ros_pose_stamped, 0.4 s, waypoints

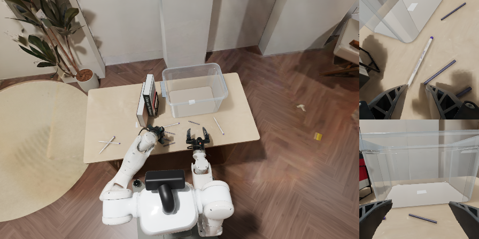R 482 -181 108, 100 1 -8, 0 -100 -6, 86. L 502 50 70, 61 -31 -73, -73 -59 -35, 24. Camera -114 -45 1360, 47 -2 -88, -6 -100 0
right_pose: {position: {x: 0.4815, y: -0.1807, z: 0.1083}, orientation: {x: -0.734, y: 0.018, z: -0.679, w: 0.022}}
right_gripper: {position: 0.0858}
left_pose: {position: {x: 0.5020, y: 0.0503, z: 0.0702}, orientation: {x: -0.812, y: 0.454, z: -0.366, w: 0.013}}
left_gripper: {position: 0.0243}

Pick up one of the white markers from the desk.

left_pose: {position: {x: 0.5501, y: 0.0152, z: 0.0610}, orientation: {x: -0.743, y: 0.617, z: -0.258, w: -0.028}}
left_gripper: {position: 0.0244}
